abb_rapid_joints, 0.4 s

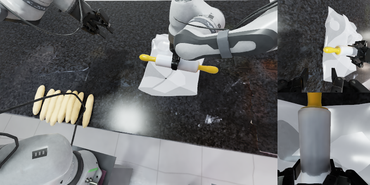R joints 158 -57 -120 -103 -60 123 155, 561 3 54, 1 0 -100, -100 6 -1, 59. L joints 30 10 -17 -120 -36 118 28, 553 314 223, 6 -57 -82, 8 -82 57, 50. Camera 78 -15 717, 39 22 -89, 24 -96 -13
T_ROB_R: MoveAbsJ [157.6,-56.5,-120.2,-103.4,-59.7,122.9,155.4], vmax, fine, tool0;
T_ROB_R: g_MoveTo 59.4;
T_ROB_L: MoveAbsJ [30.1,9.7,-16.6,-120.4,-36.4,118.4,28.4], vmax, fine, tool0;
T_ROB_L: g_MoveTo 49.7;

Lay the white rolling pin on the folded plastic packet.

T_ROB_R: MoveAbsJ [158.1,-57.2,-120.0,-102.7,-59.0,122.1,154.7], vmax, fine, tool0;
T_ROB_R: g_MoveTo 88.4;
T_ROB_L: g_MoveTo 49.8;
